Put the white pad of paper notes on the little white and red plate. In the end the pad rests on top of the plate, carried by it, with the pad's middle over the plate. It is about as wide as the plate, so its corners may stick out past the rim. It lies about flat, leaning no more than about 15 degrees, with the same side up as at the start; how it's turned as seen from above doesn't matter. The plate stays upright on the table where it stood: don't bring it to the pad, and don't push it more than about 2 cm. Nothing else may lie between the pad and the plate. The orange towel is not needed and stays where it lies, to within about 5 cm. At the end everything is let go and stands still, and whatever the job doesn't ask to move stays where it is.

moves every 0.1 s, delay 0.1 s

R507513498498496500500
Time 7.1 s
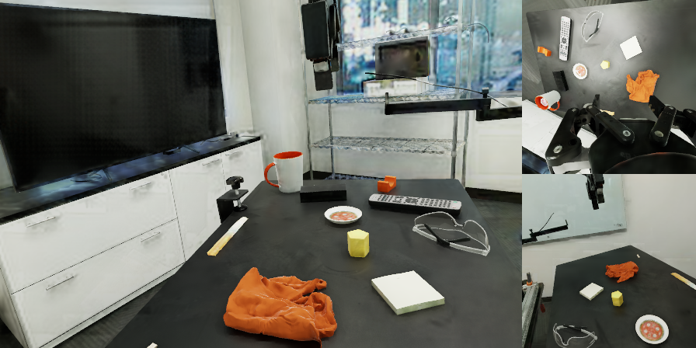C517 R524509375508598520469522407087e634419336

R515526495497492500500
R515526495496493501500
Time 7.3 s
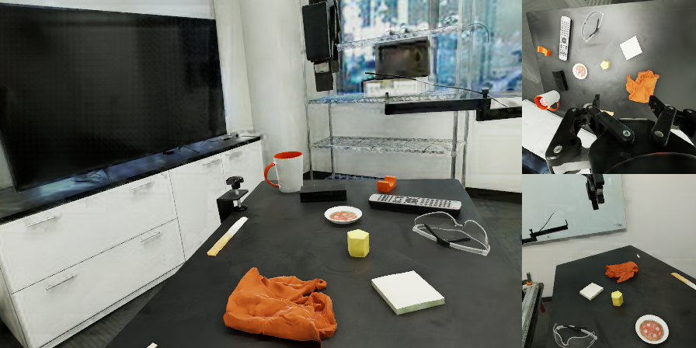C517 R524511375508598520472522406087e634419336

R520531493496492501500
R523533492495492502500
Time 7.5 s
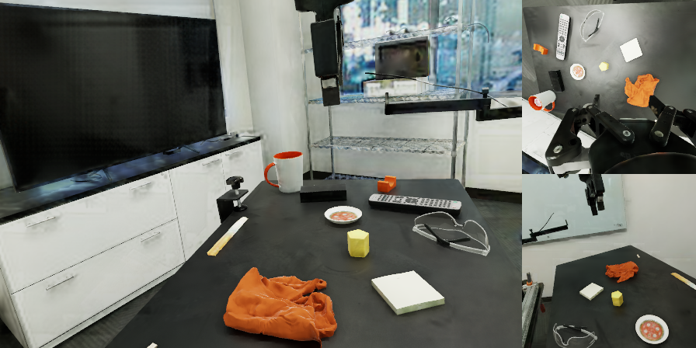C517 R526515374508598519474521406087e634419336

R526536490495491502500
R522526491496493503500
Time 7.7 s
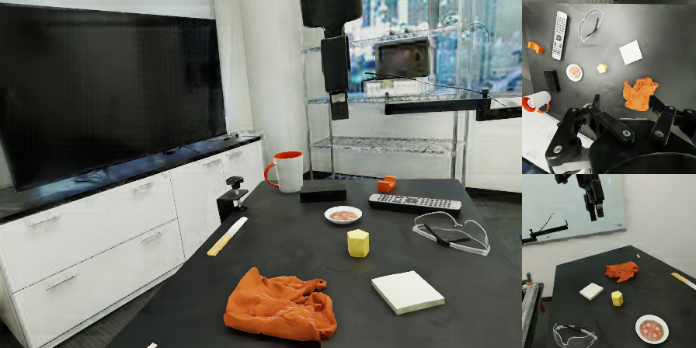C517 R529522373508598517479519404087e635419336

R522527491496493503500
R522529490495492503500
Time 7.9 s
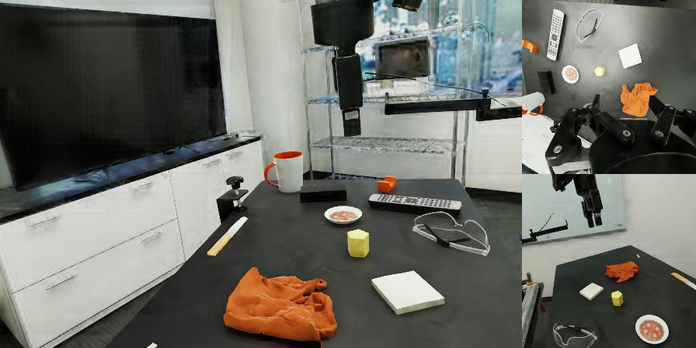C517 R531526373507598516482517403087e637419336

R524536490495491503500
R525540490494491503500
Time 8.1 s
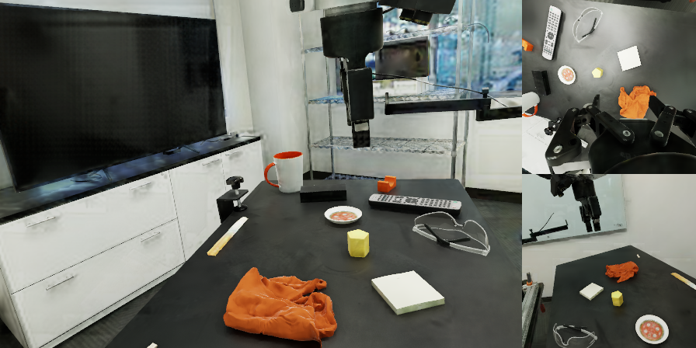C517 R534532372506599515486515402087e638420336

R524542490494490503500
R523542490494490503500
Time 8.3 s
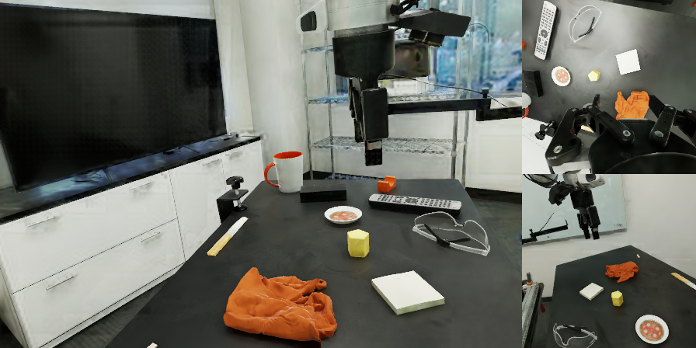C517 R537539371505599513490513401087e638420336

R521543490494490502500
R519544490494491502500
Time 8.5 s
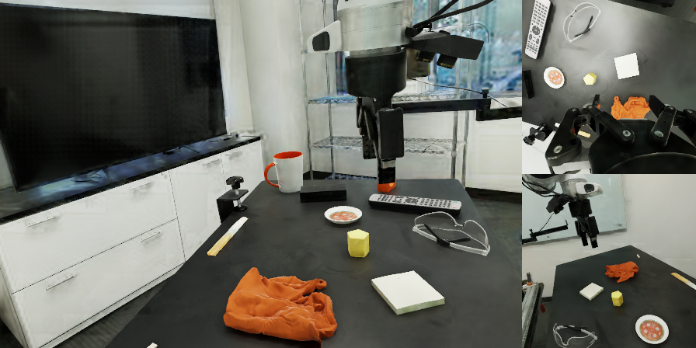C517 R540545370504599511495511401087e638420337

R517546491494491502500
R511533493496493501500
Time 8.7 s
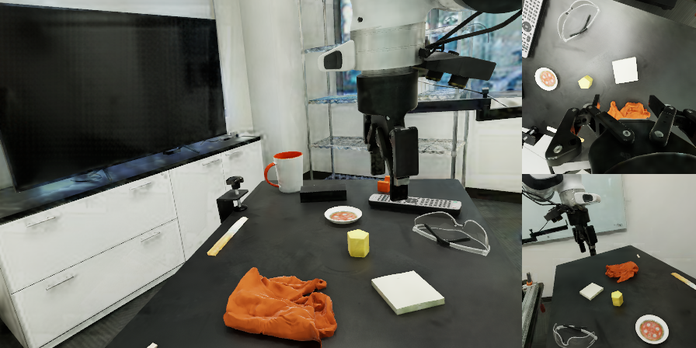C517 R543552368503600509499509400087e636419338

R509534494496493501500
R506536494495492501500
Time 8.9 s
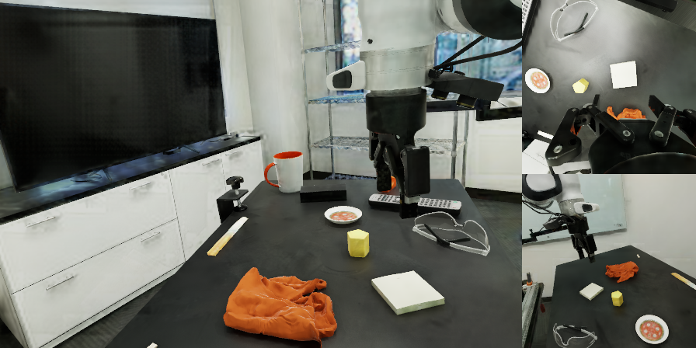C517 R545557368503600507502507400087e633419339

R507540495495492502500
R506534496496494501500
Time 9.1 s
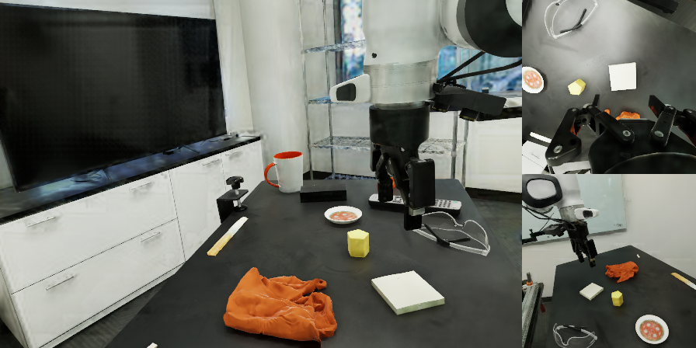C517 R545561367502600506506506400087e631419340

R505531497496495501500
R502526497497495501500
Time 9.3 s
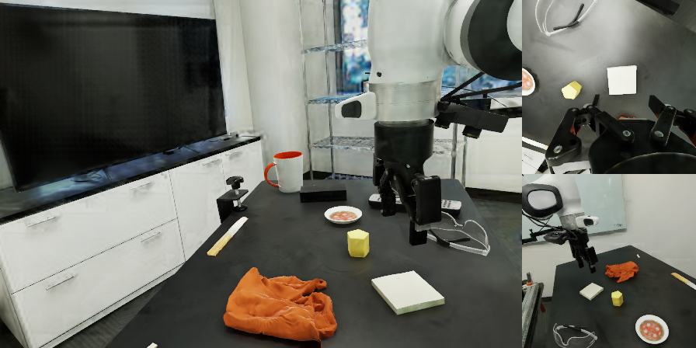C517 R547567367501600504509504401087e625419342

R501523498497495501500
R501520498497496501500
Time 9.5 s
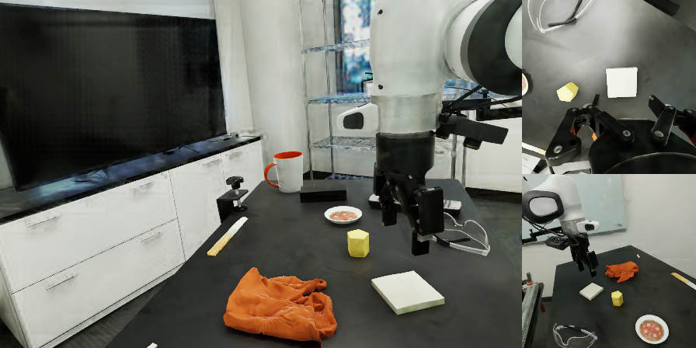C517 R547570367501600504511503401087e623420343

R501517498497497501500
R501514498498497501500
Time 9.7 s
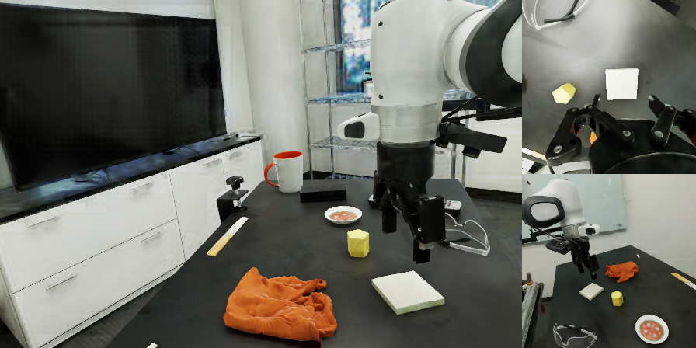C517 R547573366501600502513502401087e619420345

R500512499498497501500
R500511499
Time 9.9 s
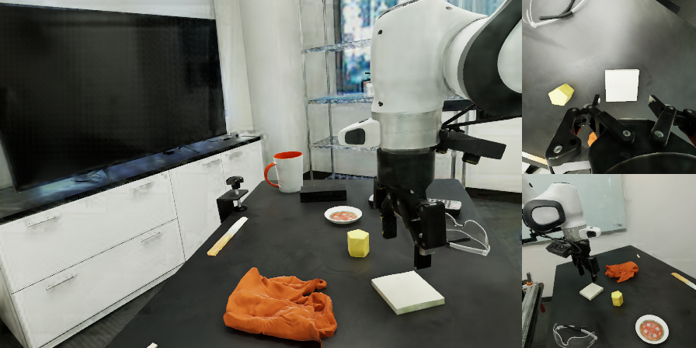C517 R547575366501600501515501401087e616421346

R500510499
R500510499499498501500
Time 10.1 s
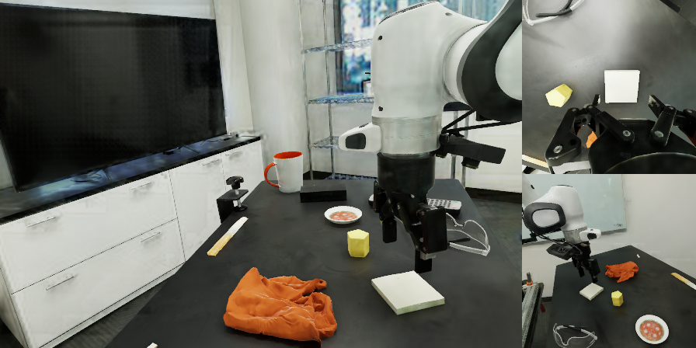C517 R547577366501600501515501401087e614421346

R500507499
R500504500
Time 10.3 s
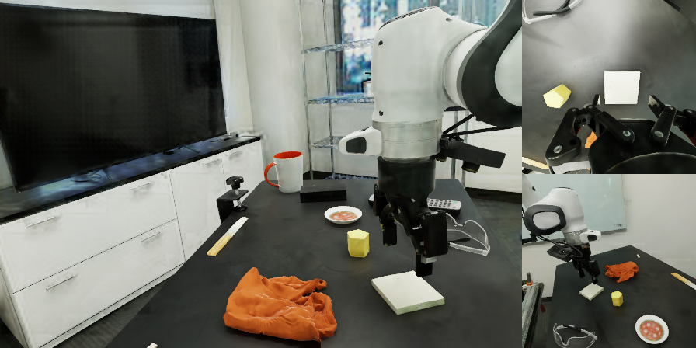C517 R547578366501600501516501401087e613421346

hold
hold
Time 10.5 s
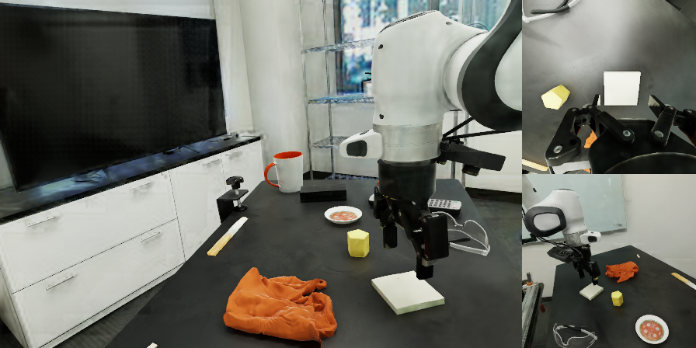C517 R548579366501600501516501401087e612422347

hold
hold
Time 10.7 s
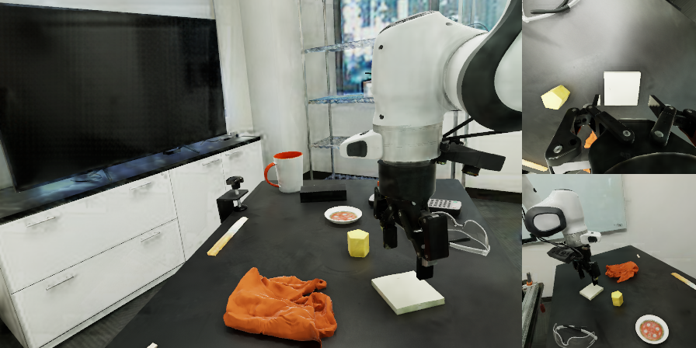C517 R548579366501600501516501401087e612422347

hold
R501510499
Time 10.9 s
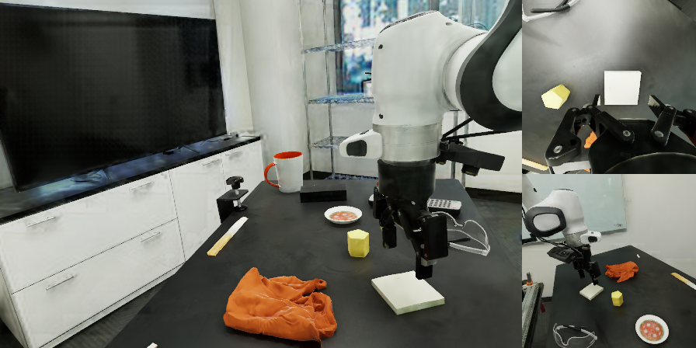C517 R547579366500600500517500401087e612422347

R502518499
R504524499
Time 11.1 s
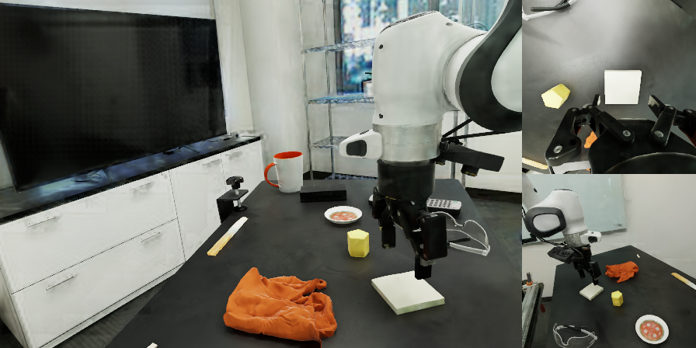C517 R547580366499600500517501401087e611422347

R504521499
R502519500
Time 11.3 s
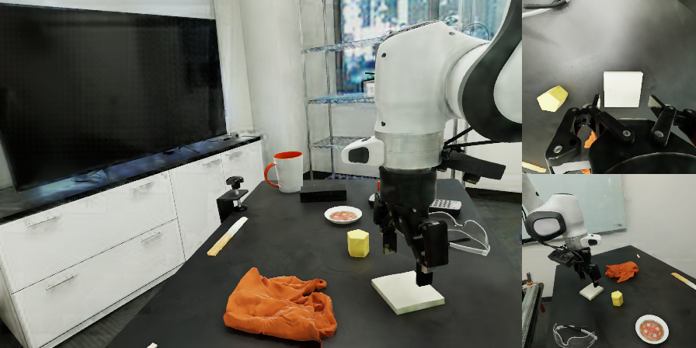C517 R548583366499600500517501401087e607423348

R500516500
R499514501
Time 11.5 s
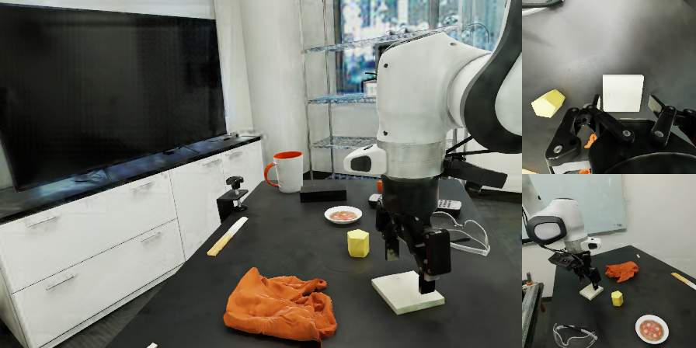C517 R548586366499600500517500401087e604424349

R498513501
R497512501
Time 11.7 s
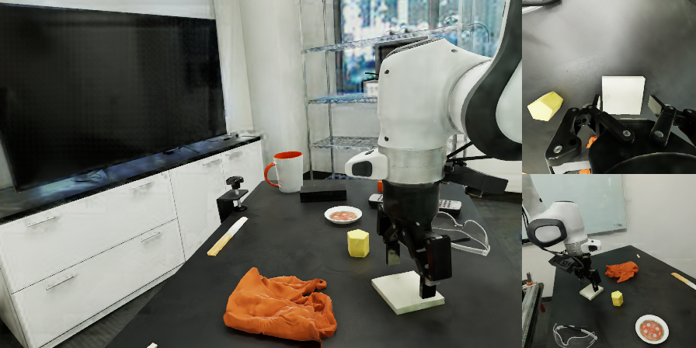C517 R549587366499600500517500401087e602425349

R497512501
R497512501
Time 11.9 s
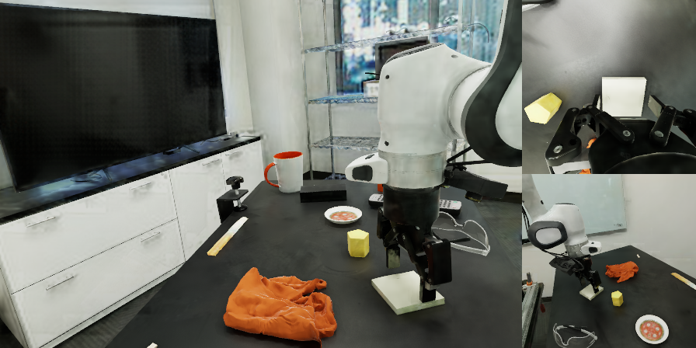C517 R549589366499600500517501401087e600426350

R498510501
R498507500
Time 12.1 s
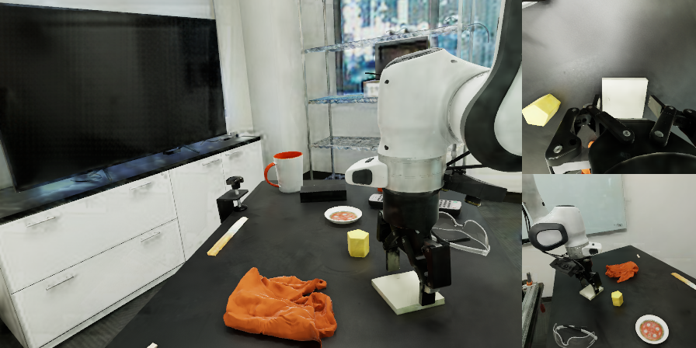C517 R549590366499600500517501401087e599426350

R498504500
R497502500
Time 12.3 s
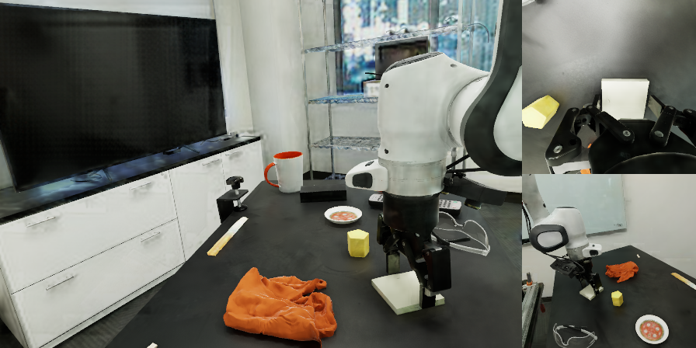C517 R549591366500600500517500401087e598427351

R497501500
R497501500
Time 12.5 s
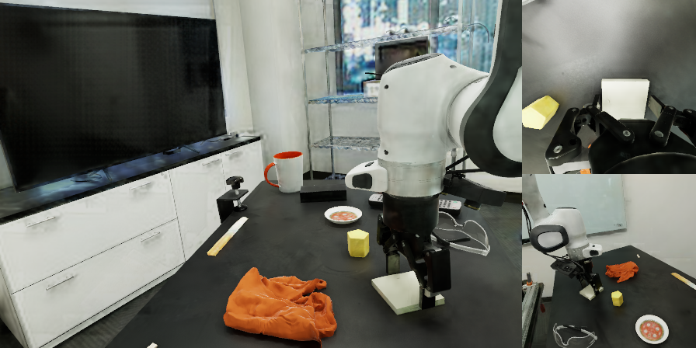C517 R548591366500600500517501401087e597427351

R498501500
hold
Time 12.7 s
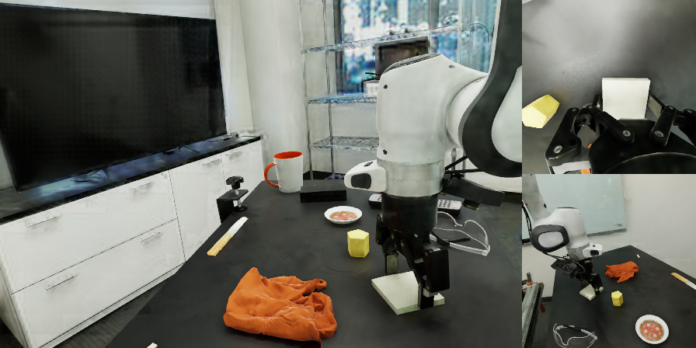C517 R548591366499600501517501401087e597427351

hold
hold
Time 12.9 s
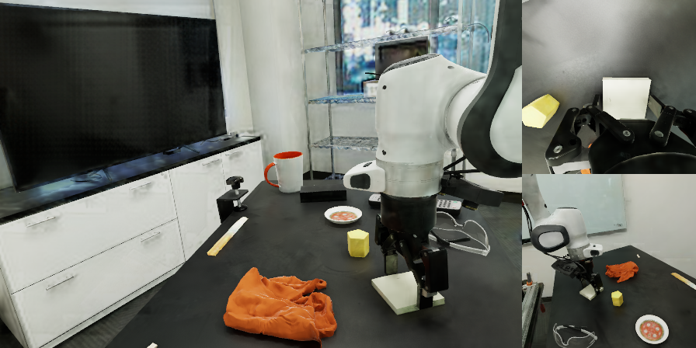C517 R548591366500600501517501401087e597427351

hold
hold
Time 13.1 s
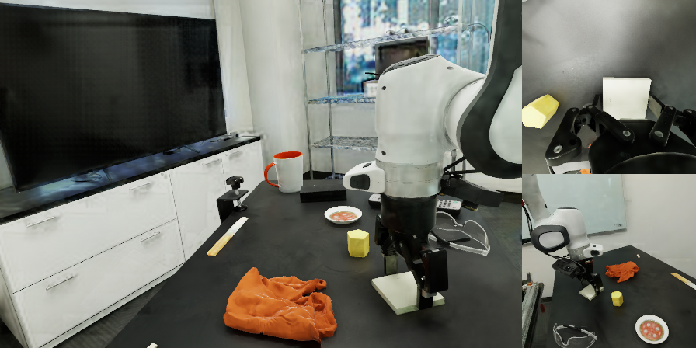C517 R548591366500600500517501401087e597427351

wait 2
R501500500500500499460
R501500501500500499460
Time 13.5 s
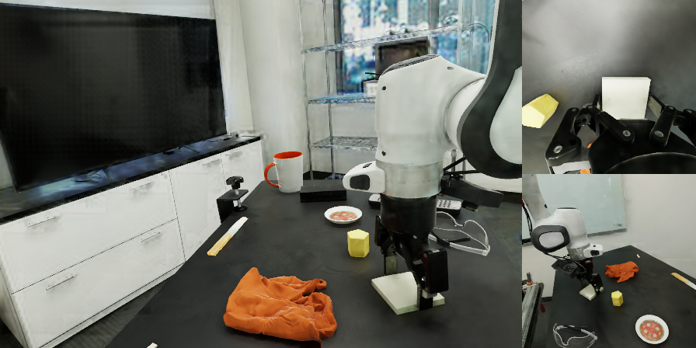C517 R548591366500600500517500401086e597427351

R501500500500500499460
R501500500500500499460
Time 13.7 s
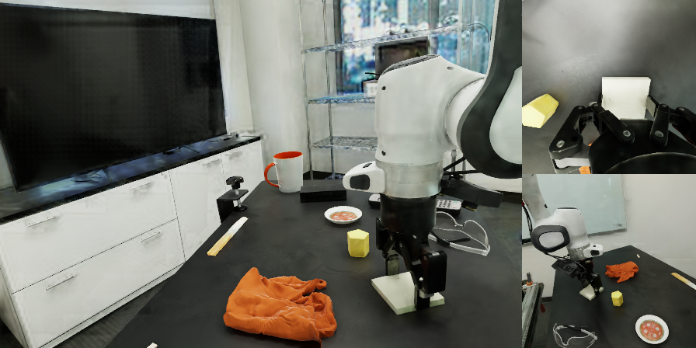C517 R548591366500600500517500401075e597427351

R501500500500500499460
R501500500500500499460
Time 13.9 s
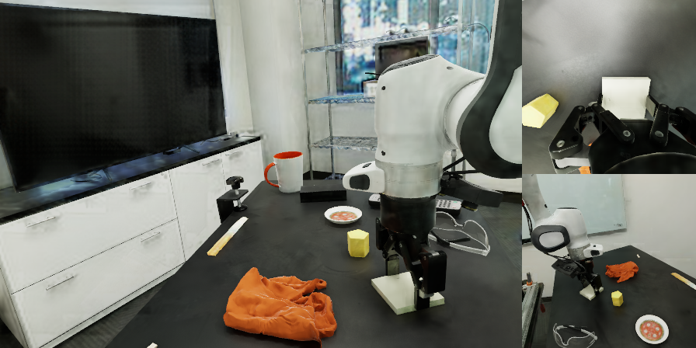C517 R548591366500600500517500401075e597427351

hold
hold
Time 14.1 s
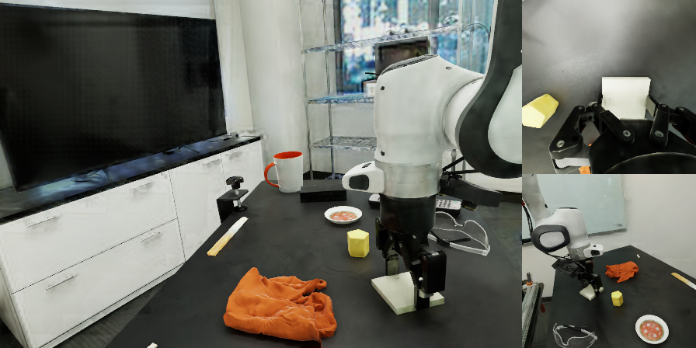C517 R548591366500600500517500401075e597427351

hold
hold
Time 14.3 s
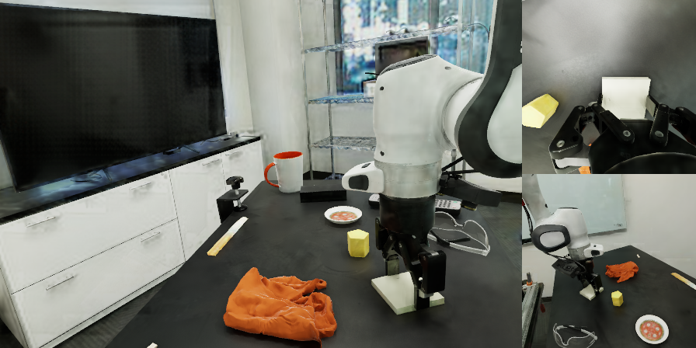C517 R548591366500600500517500401075e597427351

R501484500
R501468500
R499451515
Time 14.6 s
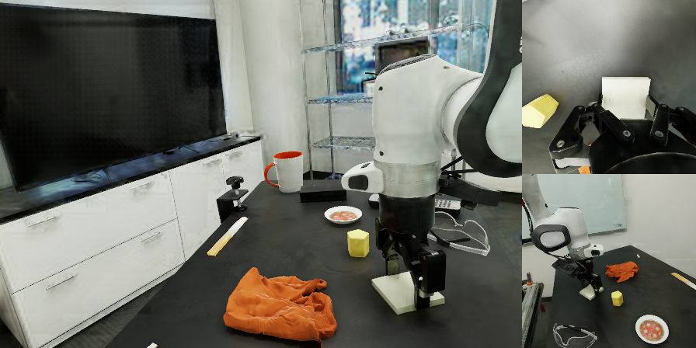C517 R548590366502600500517499401075e599426350

R495438530
R494446542500499503490
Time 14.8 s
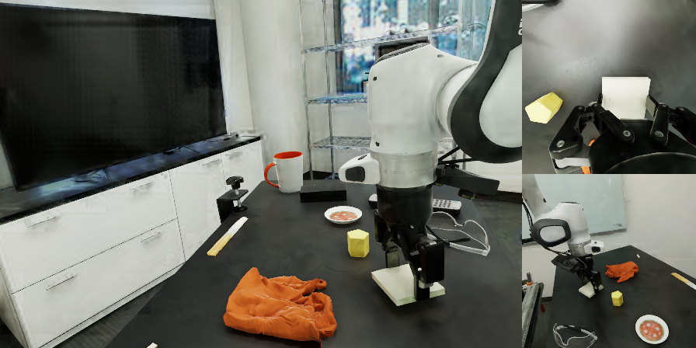C517 R547584368503600500516499401075e605424349

R494459549500499503490
R496474550500499503490
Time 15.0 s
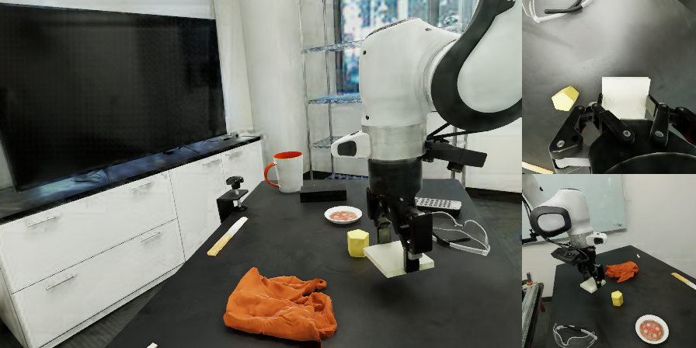C517 R546576376502600500516499401075e612422349

R497486538
R495492537
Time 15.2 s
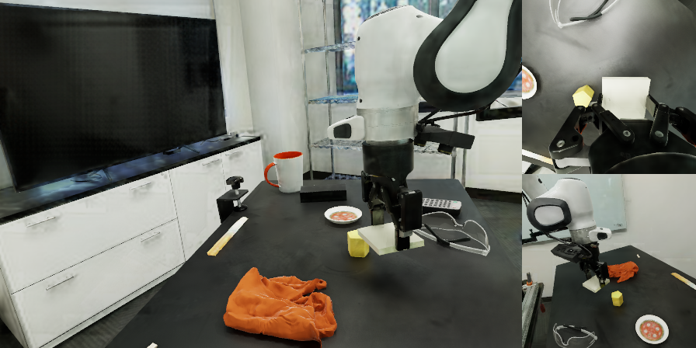C517 R546574383501600500516500401075e614421349

R493495538
R491497544
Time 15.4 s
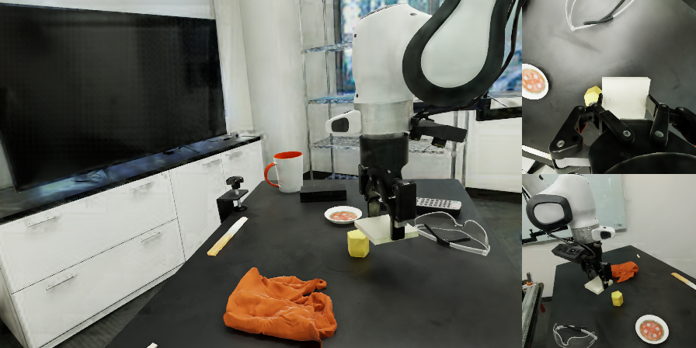C517 R546573388501600500516500401075e614422350

R491500538
R491502540
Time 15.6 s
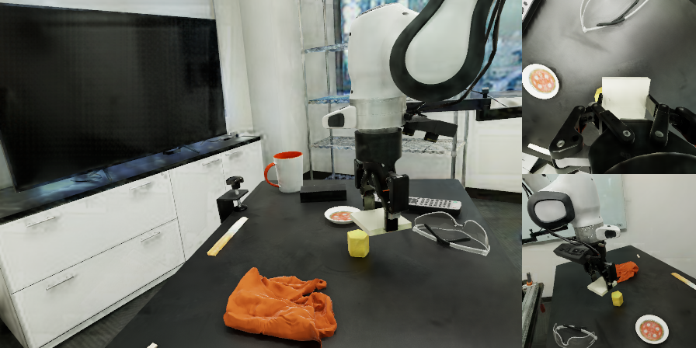C517 R546572394500600500516500401075e613422352

R490503542
R489503546
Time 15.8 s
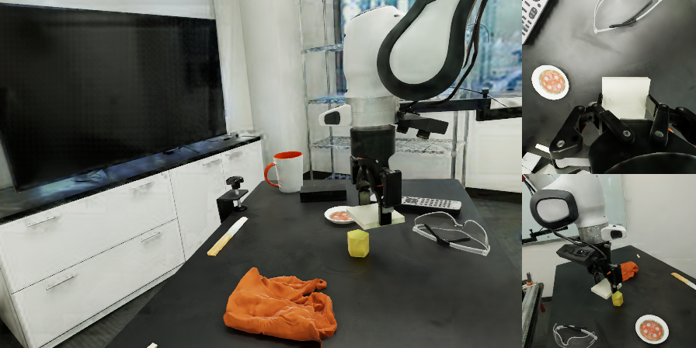C517 R545572400500600500516500401075e611423354

R490502540
R490503541
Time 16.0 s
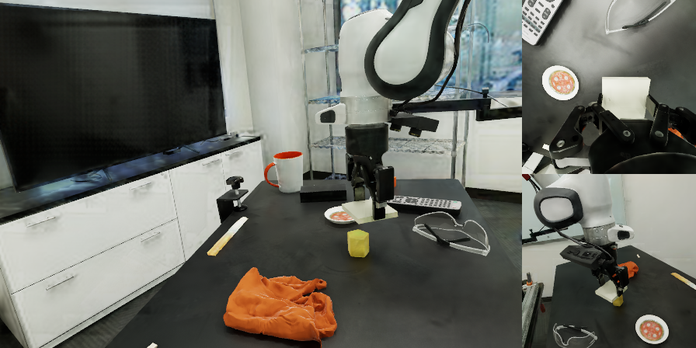C517 R545572406500600500516500401075e609424356

R489504543
R489504547
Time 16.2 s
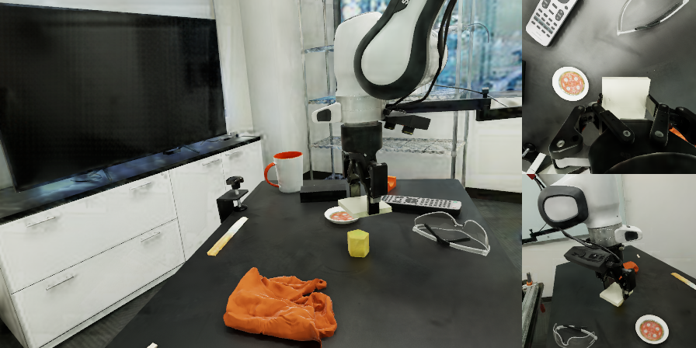C517 R544572412500600500516500401075e607425358

R490504540
R490507541
